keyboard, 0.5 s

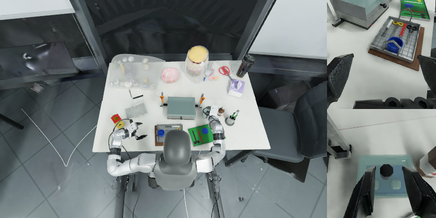R 329 1104 573, 13 60 79, 99 0 -16, 34. L -138 1045 414, 83 42 38, 41 0 -91, 84. Camera 1160, -1 88 48, 100 1 0

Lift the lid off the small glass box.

R> x31
